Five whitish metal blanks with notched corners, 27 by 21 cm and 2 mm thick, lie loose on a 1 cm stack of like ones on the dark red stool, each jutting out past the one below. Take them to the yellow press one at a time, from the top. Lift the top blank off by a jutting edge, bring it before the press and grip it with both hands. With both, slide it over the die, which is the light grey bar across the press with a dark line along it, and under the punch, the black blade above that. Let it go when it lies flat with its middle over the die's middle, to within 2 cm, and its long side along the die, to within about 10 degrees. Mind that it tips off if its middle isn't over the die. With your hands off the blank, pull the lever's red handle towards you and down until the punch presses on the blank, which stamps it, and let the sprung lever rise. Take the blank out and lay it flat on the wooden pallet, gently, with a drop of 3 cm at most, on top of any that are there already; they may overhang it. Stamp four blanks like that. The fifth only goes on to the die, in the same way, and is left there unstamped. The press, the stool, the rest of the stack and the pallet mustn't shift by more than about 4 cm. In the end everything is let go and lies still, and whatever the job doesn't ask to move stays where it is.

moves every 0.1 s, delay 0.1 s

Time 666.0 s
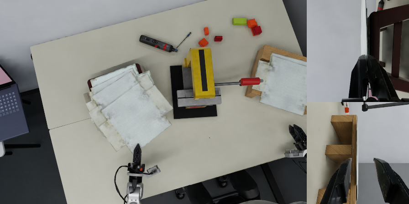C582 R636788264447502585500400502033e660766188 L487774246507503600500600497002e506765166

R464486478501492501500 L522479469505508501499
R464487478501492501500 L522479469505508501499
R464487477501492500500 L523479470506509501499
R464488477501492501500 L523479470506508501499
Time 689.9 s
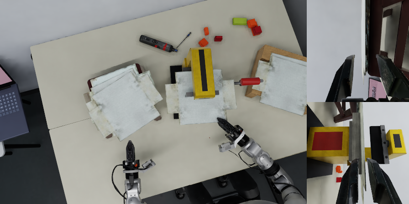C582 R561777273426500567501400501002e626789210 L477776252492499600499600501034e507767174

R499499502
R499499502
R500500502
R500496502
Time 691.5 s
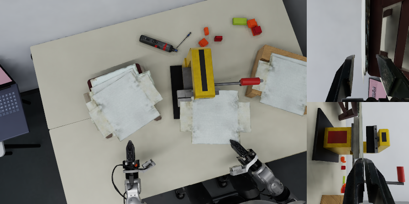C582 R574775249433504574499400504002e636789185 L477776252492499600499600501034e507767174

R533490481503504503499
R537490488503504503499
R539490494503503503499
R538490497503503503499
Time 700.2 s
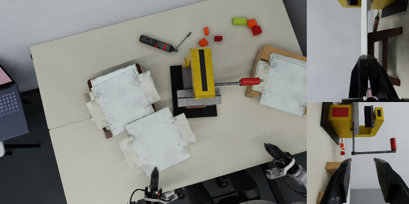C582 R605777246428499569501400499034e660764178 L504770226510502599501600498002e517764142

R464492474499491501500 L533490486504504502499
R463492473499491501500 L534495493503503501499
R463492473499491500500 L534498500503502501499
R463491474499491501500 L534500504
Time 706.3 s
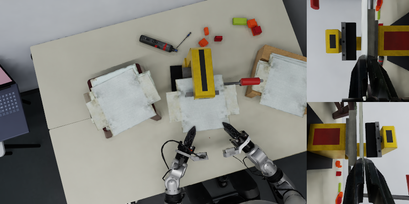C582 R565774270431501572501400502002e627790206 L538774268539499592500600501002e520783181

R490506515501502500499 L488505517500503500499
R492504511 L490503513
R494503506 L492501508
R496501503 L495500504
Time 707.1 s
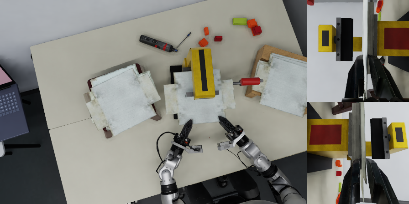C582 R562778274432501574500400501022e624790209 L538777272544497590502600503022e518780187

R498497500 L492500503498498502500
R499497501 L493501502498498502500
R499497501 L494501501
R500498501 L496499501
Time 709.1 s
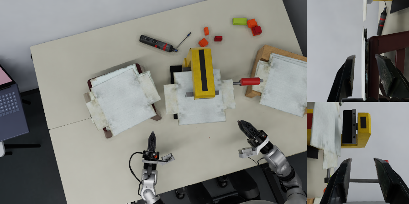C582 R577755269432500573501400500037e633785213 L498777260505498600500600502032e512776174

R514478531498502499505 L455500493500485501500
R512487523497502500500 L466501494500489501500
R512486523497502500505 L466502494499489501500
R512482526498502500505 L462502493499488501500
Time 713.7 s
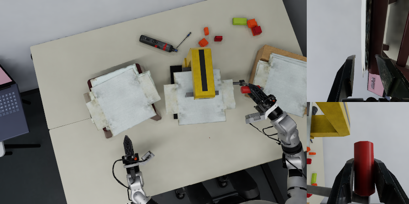C582 R579737296435502576500400503024e629768232 L474777257478499598499600501032e510772177

R499517461
R498512473
R498516474
R498521472
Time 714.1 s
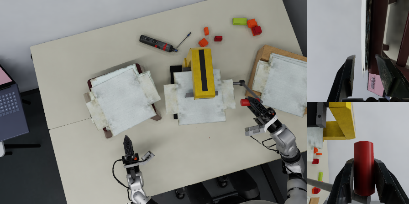C582 R579742286435502576501400503024e631775226 L474777257478499598499600501032e510772177

R499526465
R498518476
R498521478
R498526477
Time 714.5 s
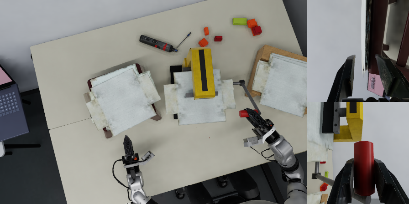C582 R580749277435502576501400503024e633781218 L474777257478499598499600501032e510772177

R498534472
R498524480
R497526483
R497531483
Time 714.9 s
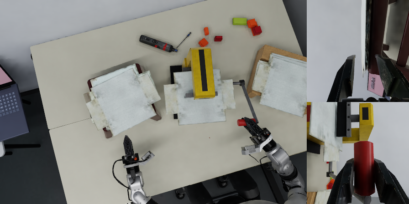C582 R580757270435501576501400502024e636786209 L474777257478499598499600501032e510772177

R497536481
R497527486
R497524489
R497523491
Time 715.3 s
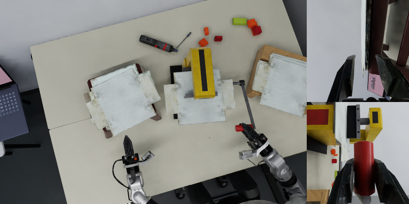C582 R580766266435500576501400501024e637788201 L474777257478499598499600501032e510772177

R497525491
R497522492497499499490
R497520493497499499490
R497518494497499499490
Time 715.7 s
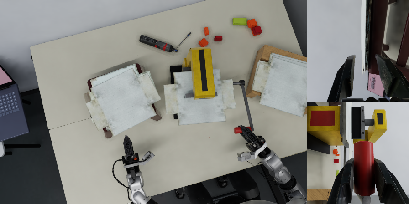C582 R580770264435500576501400500024e638788198 L474777257478499598499600501032e510772177

R497518494497498499490
R497518495496498499490
R497519495496499499490
R497520495496499498490
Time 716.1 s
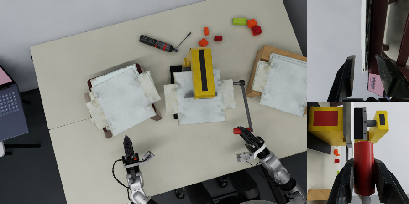C582 R581772264435498576501400498024e638788196 L474777257478499598499600501032e510772177

R498518495495499498490
R499517496494500498490
R499517496494500498490
R499517496494500498490
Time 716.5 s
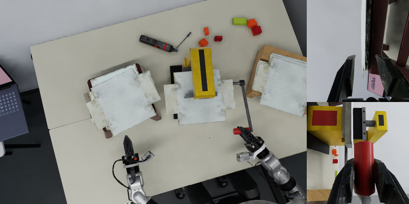C582 R581772264435496576501400496024e638789196 L474777257478499598499600501032e510772177

R499517496494500498490
R499517496493500498490
R499517496493500498490
R499517496493499498490
R499517496493499498490
R499517496493500498490
R499517496493500498490
R498517496493499498490
R499517496493499498490
R499517496493500498490
R498499500493500498490
R498481504493500498490
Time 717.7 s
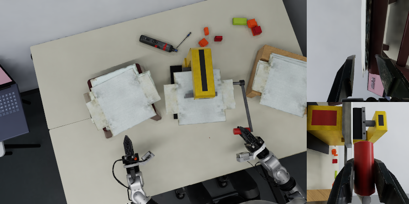C582 R581772264435497576501400497024e638788198 L474777257478499598499600501032e510772177

R497463512494499499490
R496456518495498499490
R496457525495498499490
R496459530495498499490
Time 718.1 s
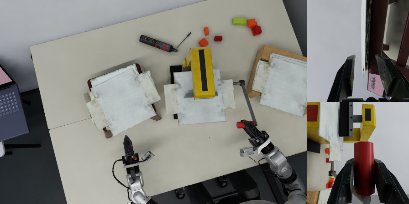C582 R580755272436500577501400500024e635784211 L474777257478499598499600501032e510772177

R496462535497498499490
R496465539498498499490
R496472538
R496477537
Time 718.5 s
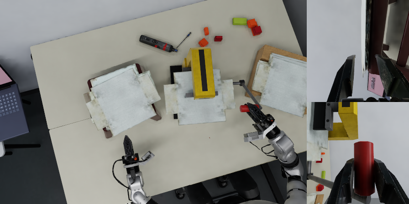C582 R579742286436502577500400504024e631775226 L474777257478499598499600501032e510772177

R497488522500498499526
R498496509500498499526
R498500500500499499522
R501503501
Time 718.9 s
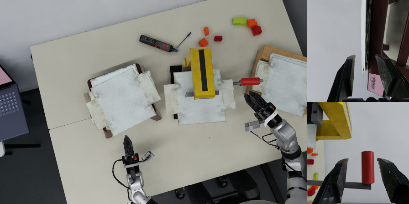C582 R578738291434502575500400502048e629770230 L474777257478499598499600501032e510772177

R501502501
R500502501
R500502501
R507506488
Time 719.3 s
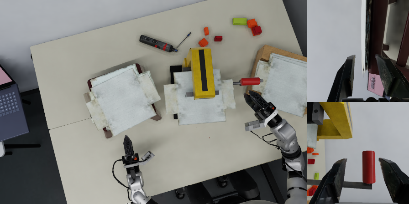C582 R578738291434503575499400503049e630771229 L474777257478499598499600501032e510772177

R514510475
R517508470501499501500
R510508468502498502500
R503513466502498502500
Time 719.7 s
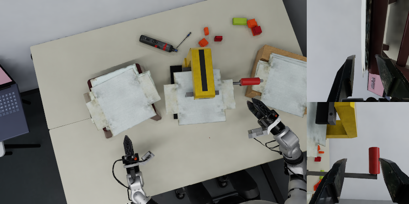C582 R583743283434504575499400503049e634776224 L474777257478499598499600501032e510772177

R499516467
R497516467502498501495
R496519467501498500495
R495520469
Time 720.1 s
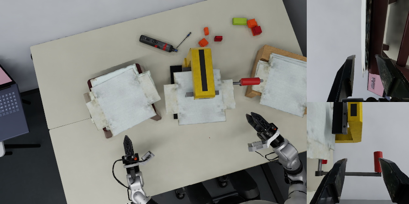C582 R582750271432503573500400504045e636782215 L474777257478499598499600501032e510772177

R492523473502497501500
R489528477502497501500
R487529480502496500500
R483529487502496500493
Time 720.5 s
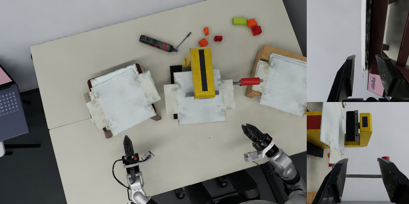C582 R579759263430502571501400503045e637787206 L474777257478499598499600501032e510772177

R480531495501496500493
R480533500500497500500
R487524499
R489520500
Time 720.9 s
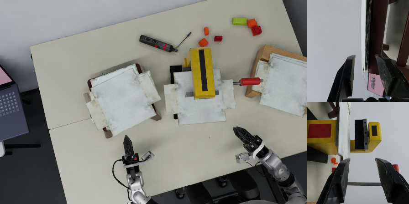C582 R574767263428500569501400501038e635789202 L474777257478499598499600501032e510772177

R489518502499498500500
R489518503
R490514502
R491511501500498501500
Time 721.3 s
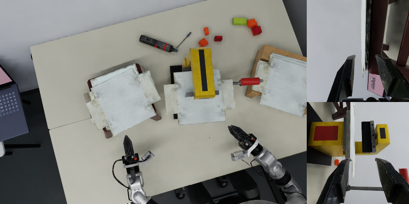C582 R571772265427501569501400502038e634789202 L474777257478499598499600501032e510772177

R492510500
R493509500
R493508500
R493507500500498500500
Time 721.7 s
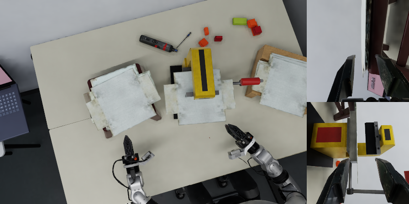C582 R569775266427500568501400501038e633789203 L474777257478499598499600501032e510772177

R494507499
R496505497
R497503496
R497501496
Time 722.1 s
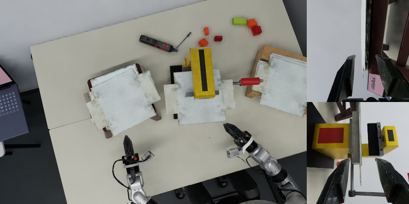C582 R568777267426500568501400501038e632789204 L474777257478499598499600501032e510772177

R497501496
R498501496
R498501496
R498500497
R499500498
hold
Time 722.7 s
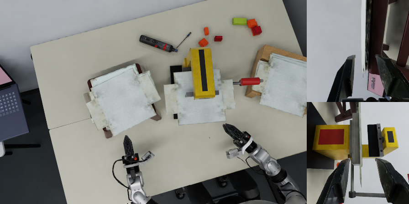C582 R568777266426500567501400501038e632789203 L474777257478499598499600501032e510772177

hold
hold
hold
R492500507499500500495
R485499514499500500495
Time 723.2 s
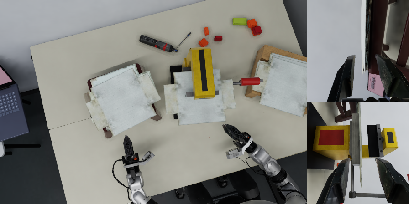C582 R567776266425500567501400501036e631789205 L474777257478499598499600501032e510772177

R482501518499500500490
R483504518499500499492
R488505514499501499493
R491503511
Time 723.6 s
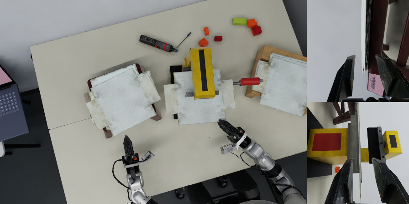C582 R561777272425500566501400502025e626789209 L474777257478499598499600501032e510772177

R495502506500501499475
R498500504500500500476
R500499502501500500489
R500500502
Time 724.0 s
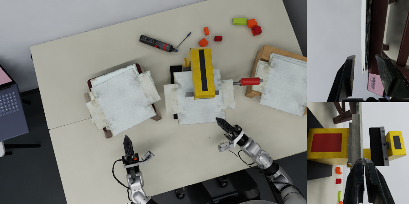C582 R560777273425500566501400501002e625789211 L474777257478499598499600501032e510772177

R500499502
R499499502
R500495502
R500491501
